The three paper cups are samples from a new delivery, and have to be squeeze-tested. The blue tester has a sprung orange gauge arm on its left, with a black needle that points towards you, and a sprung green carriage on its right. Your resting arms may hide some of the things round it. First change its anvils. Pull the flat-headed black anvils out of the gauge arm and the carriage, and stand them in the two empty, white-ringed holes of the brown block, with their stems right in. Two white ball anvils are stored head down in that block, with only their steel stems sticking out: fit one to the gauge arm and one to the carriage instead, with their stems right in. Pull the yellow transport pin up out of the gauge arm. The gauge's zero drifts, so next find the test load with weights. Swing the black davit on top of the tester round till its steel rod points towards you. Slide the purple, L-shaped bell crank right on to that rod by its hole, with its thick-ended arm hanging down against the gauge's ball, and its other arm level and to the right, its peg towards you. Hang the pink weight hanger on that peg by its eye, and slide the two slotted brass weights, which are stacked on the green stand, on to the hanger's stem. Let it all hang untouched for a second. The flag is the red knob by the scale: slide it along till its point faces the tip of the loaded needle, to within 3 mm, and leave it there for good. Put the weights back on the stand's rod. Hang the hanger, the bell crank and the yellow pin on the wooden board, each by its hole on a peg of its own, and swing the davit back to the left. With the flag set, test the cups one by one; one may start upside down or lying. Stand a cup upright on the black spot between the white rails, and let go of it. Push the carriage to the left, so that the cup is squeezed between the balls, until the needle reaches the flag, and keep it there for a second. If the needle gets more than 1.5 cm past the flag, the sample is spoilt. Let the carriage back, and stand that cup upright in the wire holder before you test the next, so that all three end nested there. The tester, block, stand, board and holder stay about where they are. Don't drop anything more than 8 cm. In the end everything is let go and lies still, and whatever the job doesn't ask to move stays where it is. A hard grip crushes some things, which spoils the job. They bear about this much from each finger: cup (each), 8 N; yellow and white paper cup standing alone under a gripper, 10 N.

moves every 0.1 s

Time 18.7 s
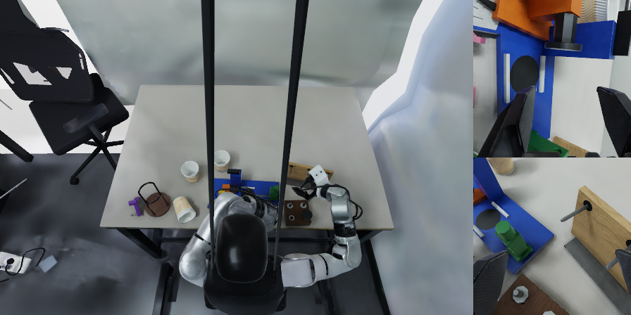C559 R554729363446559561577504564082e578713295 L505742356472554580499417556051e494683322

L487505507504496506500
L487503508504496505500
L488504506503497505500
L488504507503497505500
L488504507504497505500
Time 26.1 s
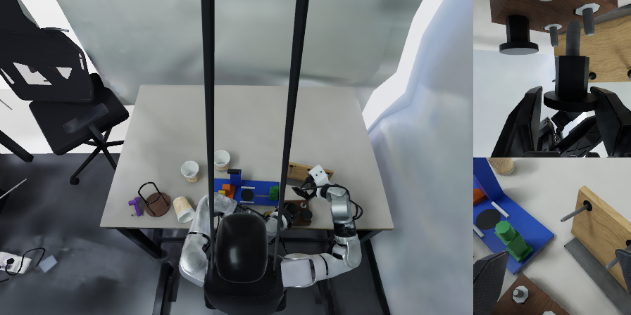C559 R554729363446559561577504564082e578713295 L549738340565546561434493575040e479700330

L506505495498501494490
L506504496498501495490
L506504495498501495490
L506504495498501494490
L505502495498501495490
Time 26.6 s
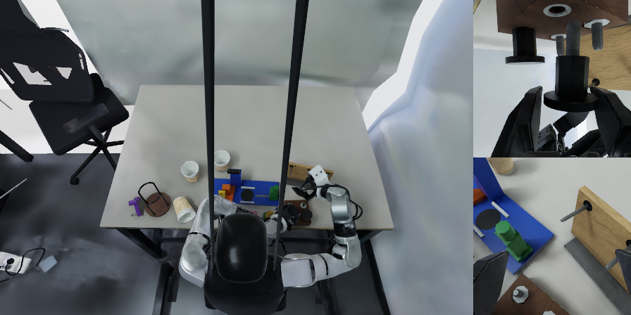C559 R554729363446559561577504564082e578713295 L550741340567544560435497576040e479704329

L505499496498501496490
L504497496498500497490
L504497495498500497490
L503497495498500497490
L503497495498501497490
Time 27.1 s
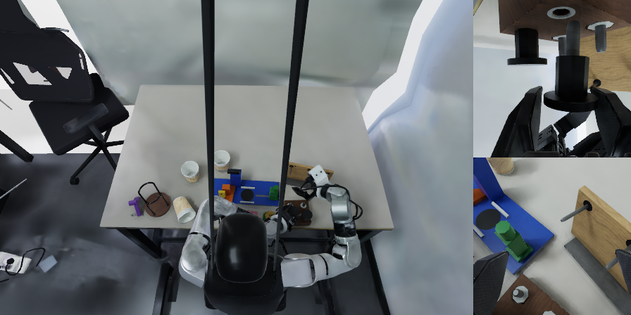C559 R554729363446559561577504564082e578713295 L551742340568543560435498576040e480705329

L502496497
L502497498
L501498498
hold
hold
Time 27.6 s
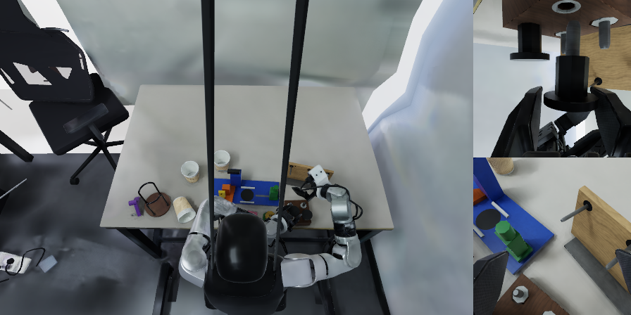C559 R554729363446559561577504564082e578713295 L551741339568542559435500576040e479705329

hold
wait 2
L501501499500500498490
L501503498500500496490
L501503499501500497490
L500502500
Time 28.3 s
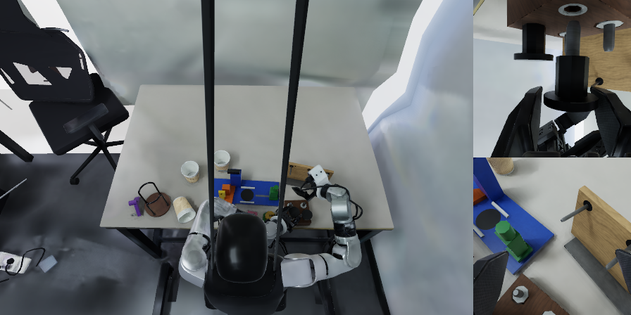C559 R554729363446559561577504564082e578713295 L551741339570540559435502576040e479707329

hold
hold
L500503500
L500505500
L500507501
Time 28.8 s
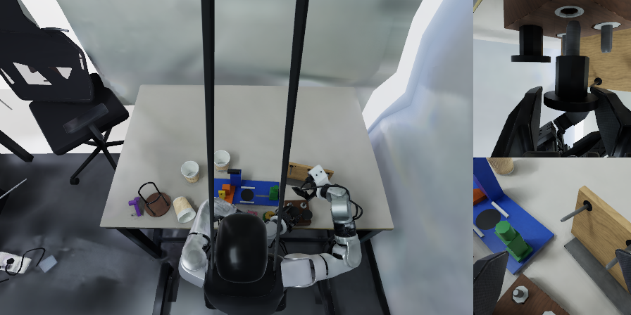C559 R554729363446559561577504564082e578713295 L551742339570540560434502575040e479707328

L500507500
L500508500
L500509500
L499508501
L499509501
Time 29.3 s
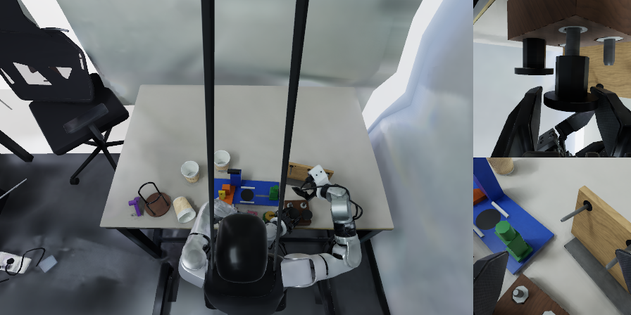C559 R554729363446559561577504564082e578713295 L552745339570539559435502576040e479710328

L499509501
L499509502
L499510502
L499510502
L499510501
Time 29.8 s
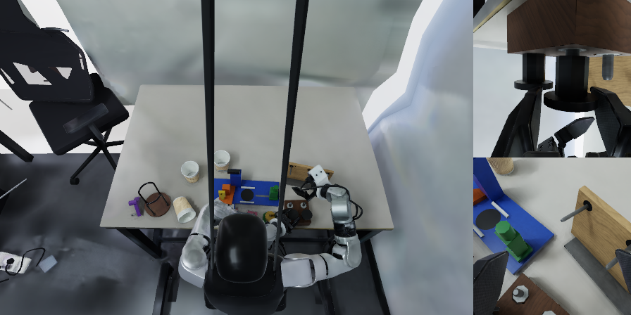C559 R554729363446559561577504564082e578713295 L552748339570540559435502576040e479712327

L499506502
L498503502
L498502501
L499501501
hold
L499502501
L499502501
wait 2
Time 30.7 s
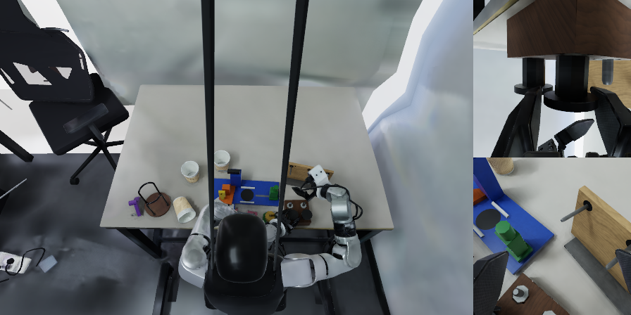C559 R554729363446559561577504564082e578713295 L552749339570539559435502576040e479712327

L499501500500500500514
L499501500500499500513
L500500499499500500509
hold
L501499499
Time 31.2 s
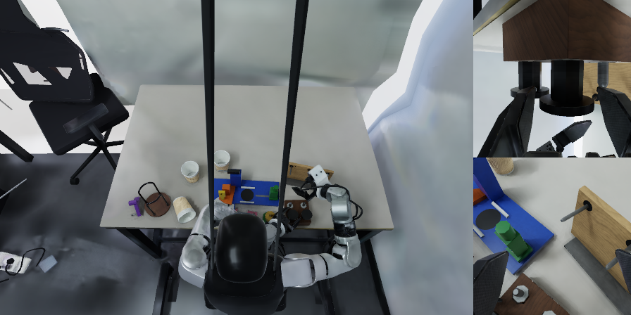C559 R554729363446559561577504564082e578713295 L551750339569540560434501575051e479712327

L501499499
L495495493
L489491488
L486488484
L485487483
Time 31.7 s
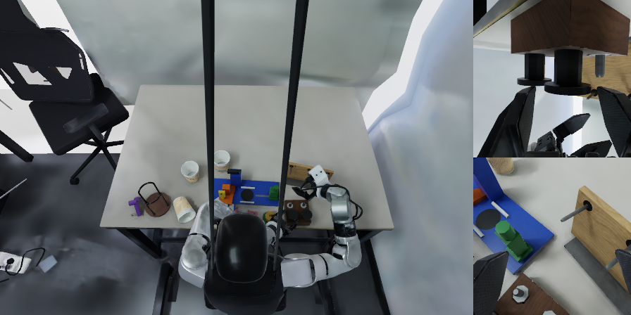C559 R554729363446559561577504564082e578713295 L547747336569541560434502575051e477711328

L487485492495496497500
L490482501489491495500
L491481509484488493500
L491482510482487493500
L490484511482486493500
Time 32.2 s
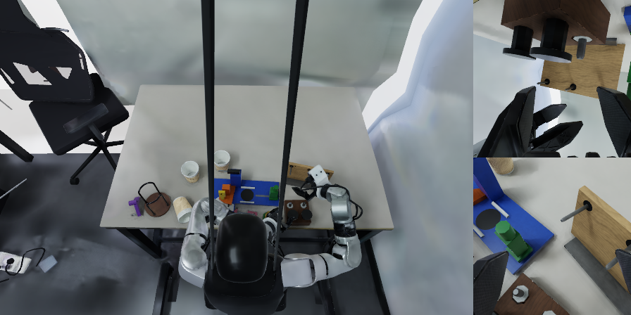C559 R554729363446559561577504564082e578713295 L542740338563547561425520563051e472709329

L490485510482487492500
L488486511482487492500
L488488511482486492500
L487490509482486492500
L486491510482486491500
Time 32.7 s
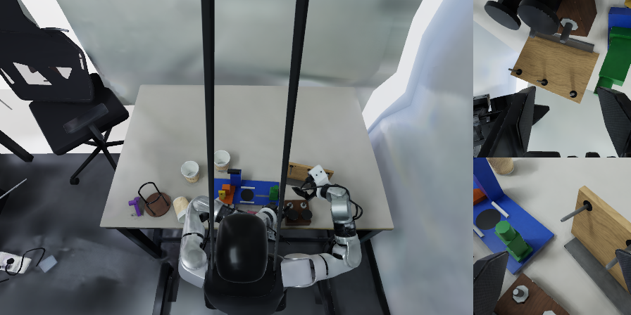C559 R554729363446559561577504564082e578712295 L537735343556557560417541538051e468708330

R491496498498493496490 L484491510482486491500
R482493496495487491490 L485491510482487490500
R479496494493483488485 L484491510483487490500
R481504491492483487489 L483492510483486490500
R485510489491484486485 L482492509483486490500
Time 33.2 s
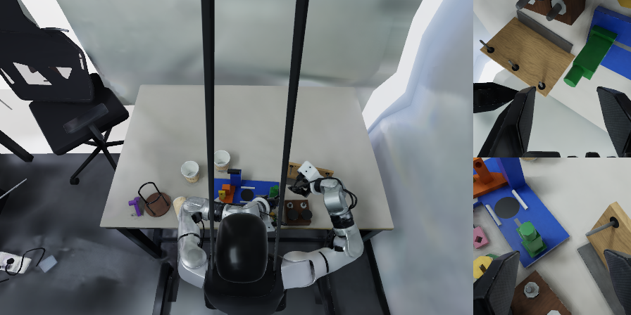C559 R547727361444569545562499578062e578706300 L530732348552566555419558507051e461709329

R488510489492484485489 L481492509483486490500e483497498
R493513488491484484485 L479493509484486489500e482497497
R496516487491485484489 L479494509484487489500
R501519487491486483478 L478493509485487488500
R504520487491487483482 L477493508485486488500
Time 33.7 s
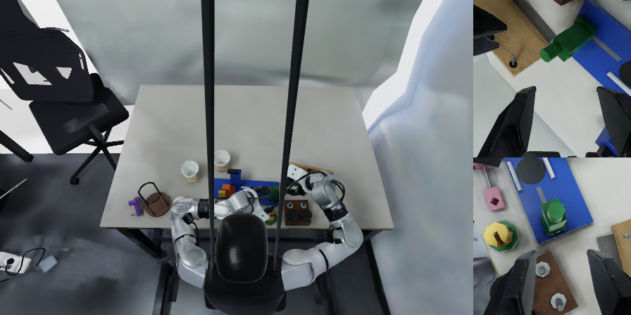C559 R544732356453585523542499591033e577700305 L520730353550571549429566475051e453709328

R508521487491487482490 L476492508486486488500
R511523486491488482500 L475492508486486488500
R516527486491489481500 L472493507487485488500
R518529486491489481500 L471493507487485487500
R513519492495493487500 L469493506488485487500
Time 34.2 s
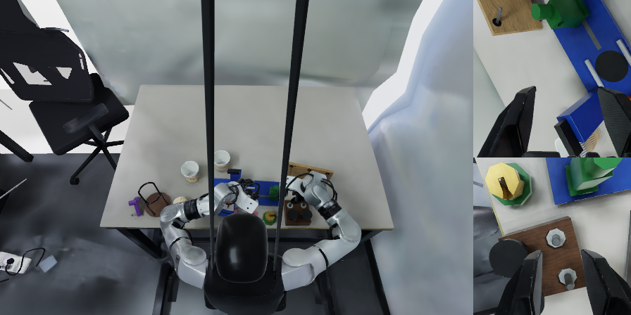C559 R549743349474597503526504597028e576698307 L508728357551573546450568447051e444712323

R506509497498496494500e499493502 L468492506488485487500
R501501501e500491501 L466491505490485486500
L465491504490484486500e477499479
L462490503492484486500e476498477
R500499502 L461489501492484486500
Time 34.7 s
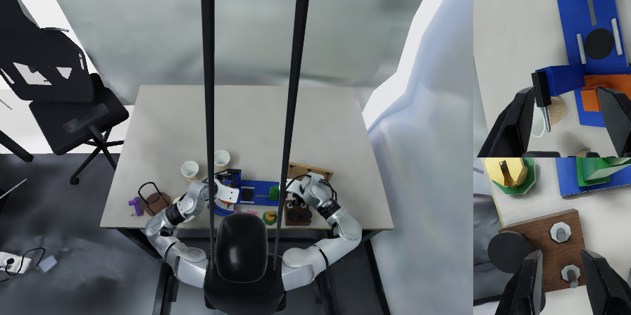C559 R550744348477597500523505597028e576696307 L491726360553571546479564426051e434713314

R500498502 L475491500495490490500
R500498502 L475489500497490491500
R500499502 L469490499497489490500
L469492498497489491500
L470487497499490491500
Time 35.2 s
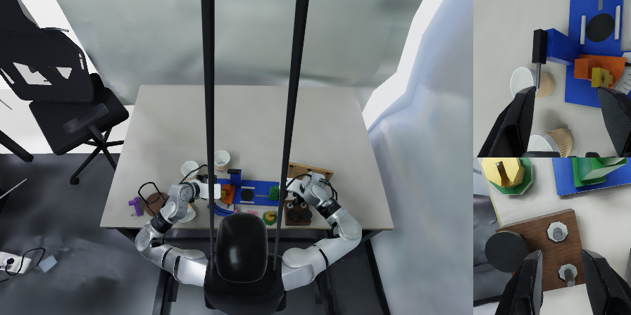C559 R550744349477597501523504597028e575696308 L478723359555567550501560420051e428714305

Re500494500 L467486496499489491500
Re500493500 L465487494499489491500
R500501498 L478489497501493494500
R500502498 L483490495502495495500
L484493492501496496500
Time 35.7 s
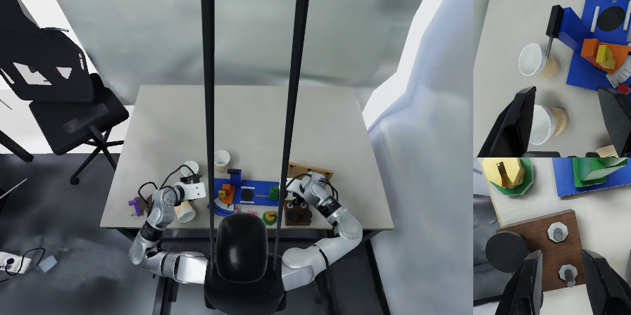C559 R550744349477597501523504597028e575695308 L467720357555562557518558420051e425715297

L484495490501496496500
L488494491502497497500
L490495492502498498500
L492496493501498498500
L493498494
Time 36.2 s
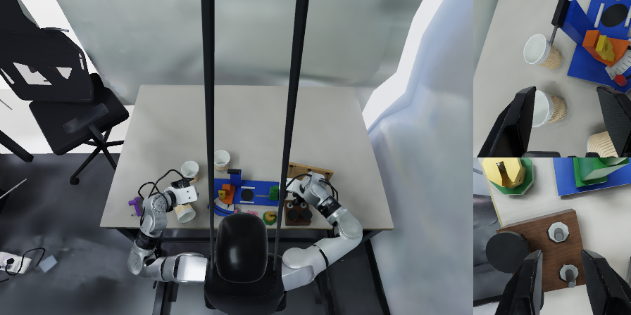C559 R550744349477597501523504597028e575695308 L461718354554558561525558422051e424717291

L493499494500499498500
L493499494500499498500
L494499495e497497490
L497500497e497495493
L499501498
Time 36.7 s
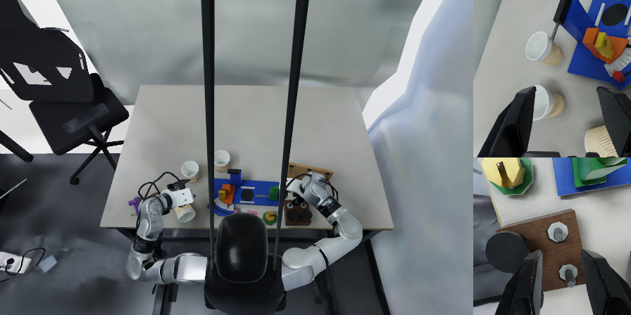C559 R550744349477597501523504597028e575694308 L459717353555556562527558423051e424717288

hold
L499502499
L499503499
L499502499
hold
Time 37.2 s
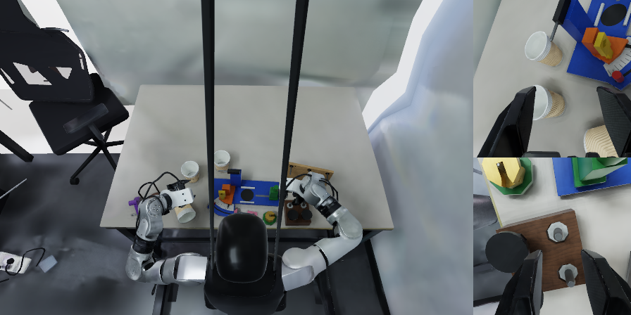C559 R550744349477597501523504597028e575695308 L459717353555556562527558423051e424717288

hold
hold
R499510499499502500500
R497517499498503501500
R496521498497503501500
R497515498498502501500
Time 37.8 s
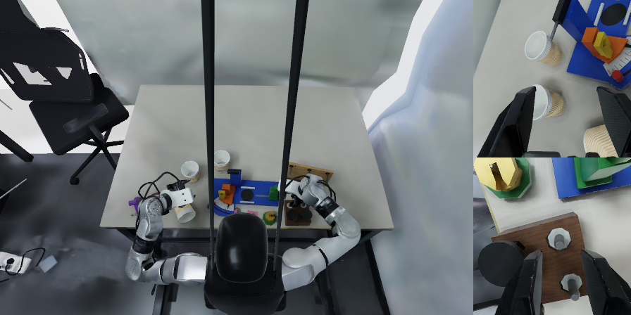C559 R549748349477597501526505597028e575697308 L459717353555557561527558423051e424717287

R498512499
R498512498
R497512499
R497511499
R497509499
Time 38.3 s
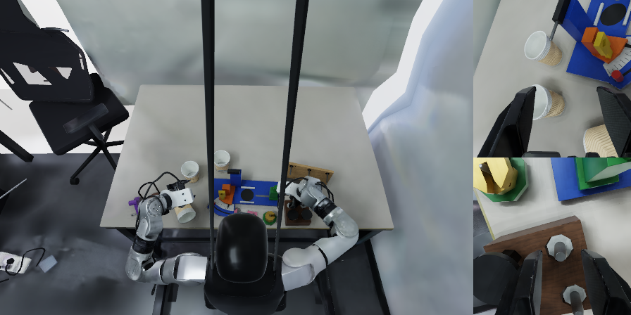C559 R548752349476597501527506596028e574699309 L459717353555557561527557423051e424717287

R497509498
R497509498
R498506499
R500503498
R500502498499500500472
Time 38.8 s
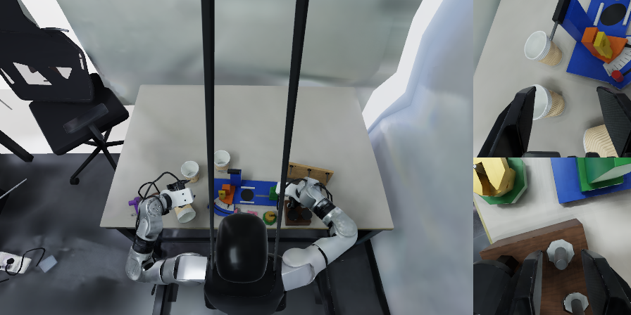C559 R548754349476597501527506596021e574700309 L459717353555557561527557423051e424717287

R499501498499499500472
R500501498499500500486
R500502499499500500491
R500502499499500500491
R500501499499500500491
R499501498
R499501499
hold
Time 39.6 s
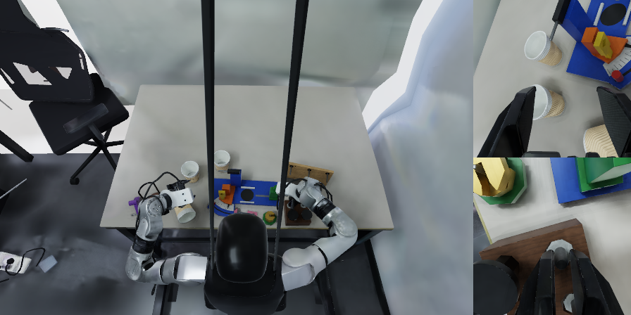C559 R548754349476597501527506596010e574700309 L459717353555557561527558423051e424717288

hold
hold
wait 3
R500492499 L508499502504505504500
R500484499 L515498504508510509500
R500476501 L521498506512514513500
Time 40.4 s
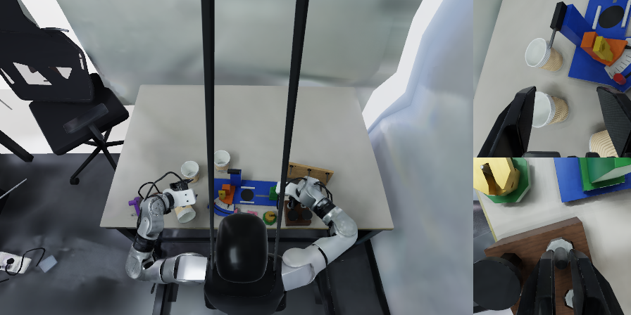C559 R548752348477597499527507596010e574699309 L462717353557556560518563424051e423716289

R501472503 L522499506513515514500
R501471503 L523500504513515515500
R500471503 L523500503512515515500
R500480502 L523500502512515515500
R500489502 L522501501512515515500
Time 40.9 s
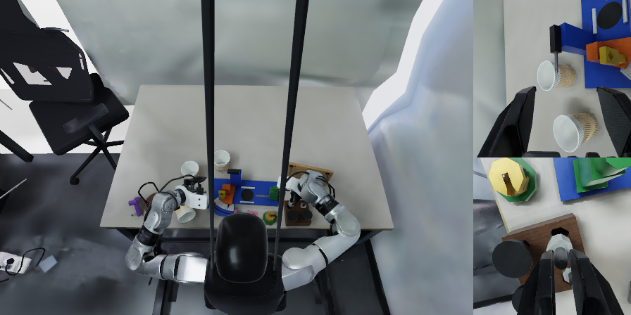C559 R548743349477597498527508596010e574694310 L472716354558557558488577437051e423714294

R486493498503500506491 L520502500511513513495
R471492495505498511491 L517502500510511512495
R462491492507497514491 L515501500509510510500
R458489495506497516491 L514501500509510510500
R457487499506497517491 L515501499509511511500
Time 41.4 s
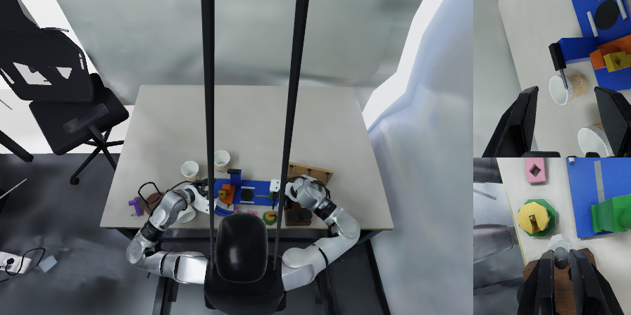C559 R535741346462592501522508597010e574697309 L479716354559558557466581452047e424712298

R461487502505498515491 L514501499509510510500
R462486504505499516491 L514502498509510510500
R461484506504499517491 L514503498509510511500
R465485506504499516491 L513501499508509510500
R466483511503500516491 L512502498508510510500
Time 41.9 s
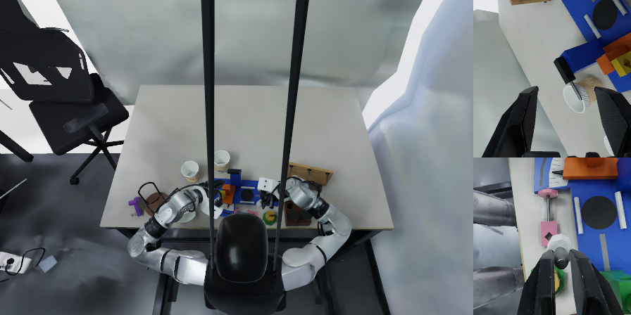C559 R518737346441581503517509598010e570703313 L484717353558559556448580469047e425710301

R466482514502501516491 L512503498509510511500
R468482514502501515491 L512503498508509510500
R471479519502501515491 L512503498508509510495
R470478523501501516491 L512504497508510510495
R471478525501501516491 L511503497509510510500
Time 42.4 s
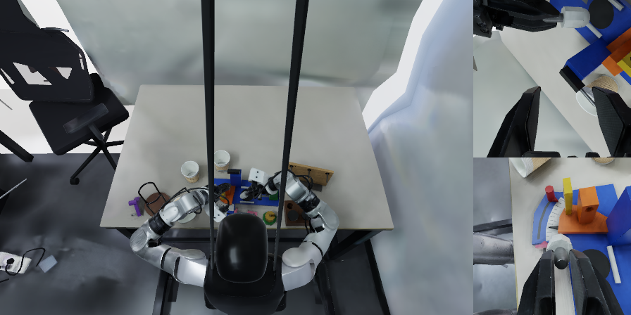C559 R504732353425566502515514598010e564707318 L489718351557561555434574487043e426709305

R483484517502501511491 L512503497510511512500
R495489510503501505491 L513504497511512513500
R499491505503501502491 L514505497512513515500
R500493504 L512507496512513516500
R500493503 L511506497513513516500
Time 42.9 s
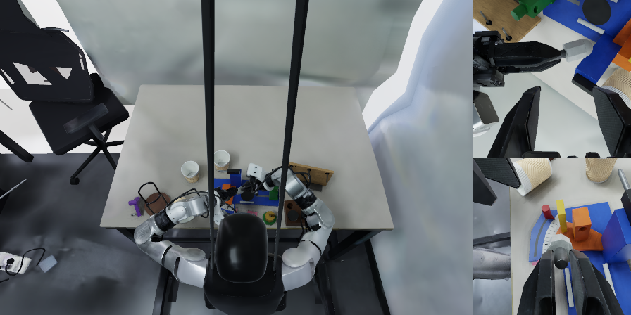C559 R501730356421561503515515598010e561707320 L494721350554563555420559511042e429708310

R499493503503500501491 L511507497512513516500
R499494503 L510506497513513516500
R500496502 L509506497513513517500
R500498501 L507506498513513517495
L507506499513513517495
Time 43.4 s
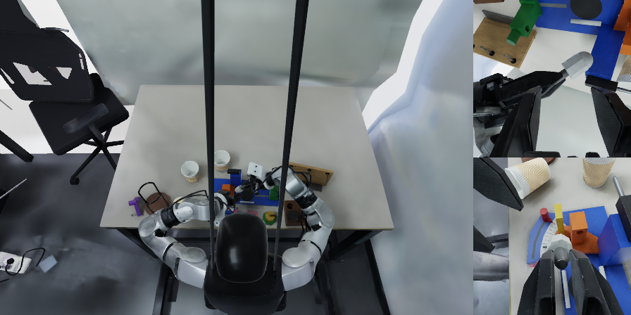C559 R501729356421561504515513598010e561707320 L497724348550565557413534536040e432707314

L506506499513513517500
L506506500513512517500
L505505501513512517500
L504505501513512517500
L502504502513511517500
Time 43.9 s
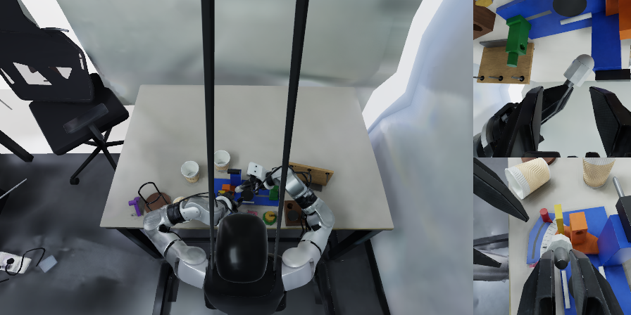C559 R501728356421561504515513598010e561707320 L498727348544566561417505555038e435706318

L502504502513511517500
L501502503514511517500
L501502504514511518500
L500501505514511518500
L500500505514511518500
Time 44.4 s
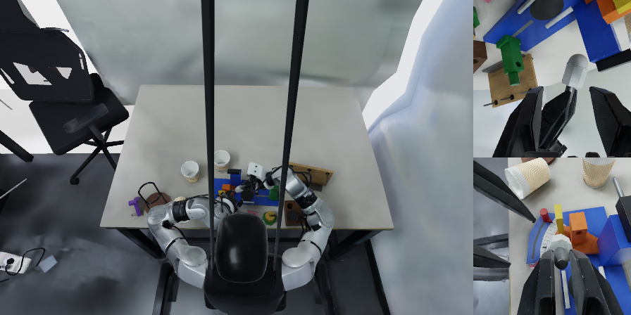C559 R501728357421561504515513598009e561707320 L497729349538563567429473565038e438703321

L498500507514510518500
L499499507514510518500
L500498505510507511500
L501498503506503505500e502493502
L502497501503501501500e500494501
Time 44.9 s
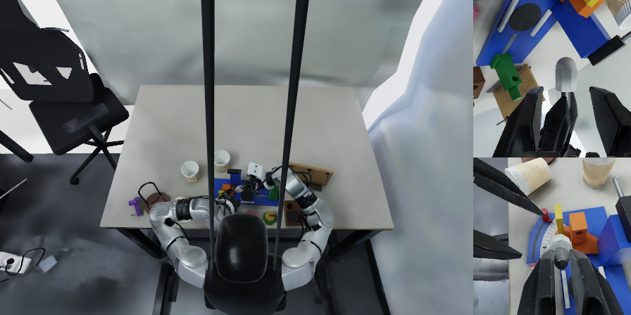C559 R501728357421561504515513598009e561707320 L496729351533560573442453566038e440702323

L503498500
L503498500
L503497501
L502497501
L502498501
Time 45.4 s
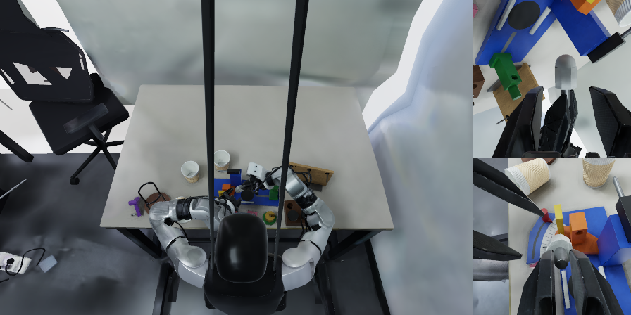C559 R501728357421561504515513598009e561707320 L496729351534559573442452566038e440701323

hold
hold
hold
hold
L502506507
L504510512499499499500
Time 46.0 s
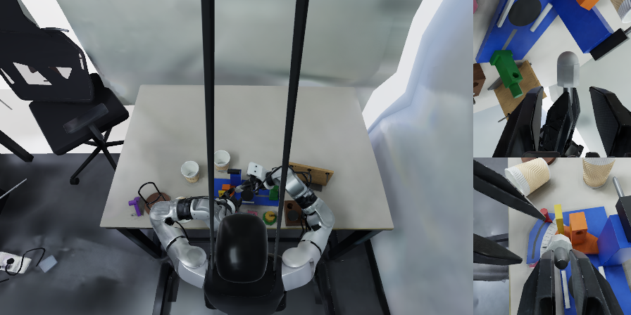C559 R501728357421561504515513598009e561707320 L498729352535559573443452566038e440701323

L503513515
L501509512499498499500
L501507510
L502507509
L502507508
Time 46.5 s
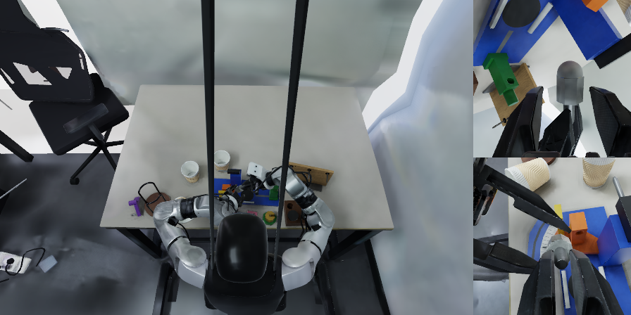C559 R501728357421561504515513598009e561707320 L500733357535559573441454566038e442704324

L501507508
L500506506
L500505505
L500505505
L500504503
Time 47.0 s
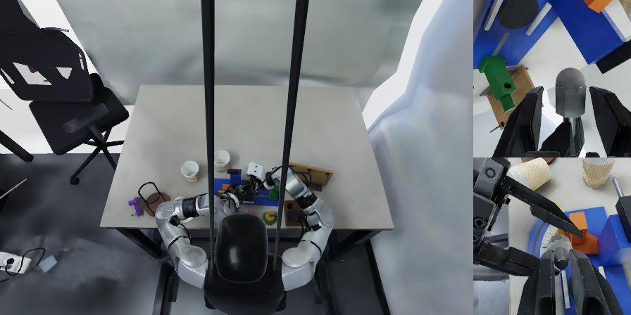C559 R501728357421561504515513598009e561707320 L500734359535559573441453566038e443705324

L498502501
L498501499500500500471
L498501499500500500471
L499501500500500500483
L498500500500499500488
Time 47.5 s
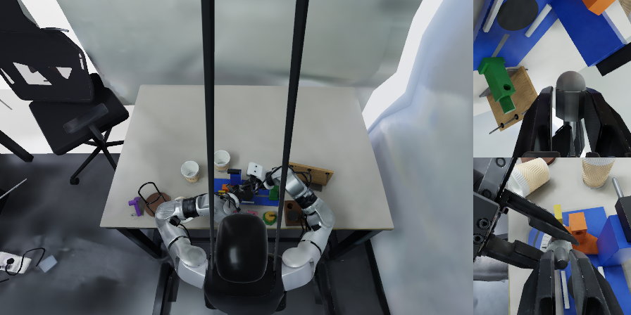C559 R501728357421561505515512598009e561707320 L500735359535559573441454566022e443706324

L498500500500499500488
L498500500500499500488
hold
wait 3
R501500500499501500519 L500500500
R501500500499501500519
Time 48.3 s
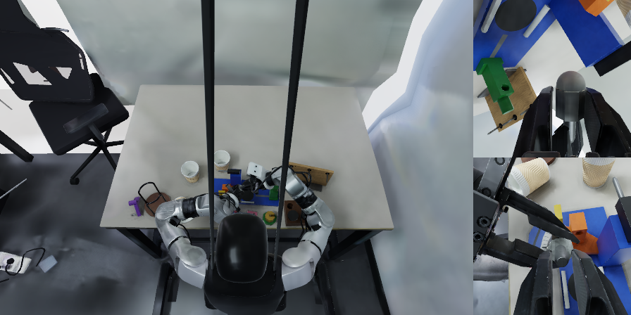C559 R501728357421561504515513598019e562707320 L500734359534558574440453565022e443706324

R508494500500500500514 L501500499
R515487500 L503500498
R520482499 L503500499
R519480497 L503500499
R525485499503505505500 L504486500496500493490
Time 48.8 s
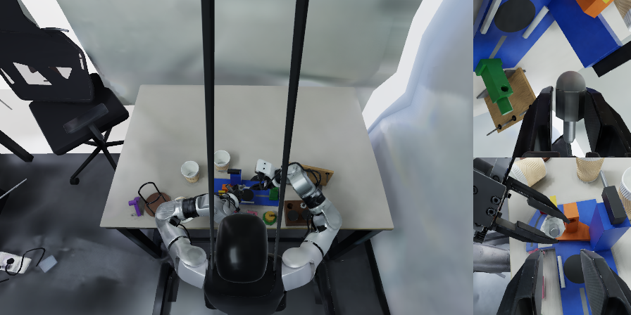C559 R510724357422562507518512598026e566704317 L500734359534559573440454565022e443705324

R532490503506512509500 L505471500491499486490
R522493502505510508500 L504474500493499487490
R522490504507510509500 L505478500492498486490
R527490506509513510500 L505480500491498484490
R524493504506511507500 L503483501493498487490
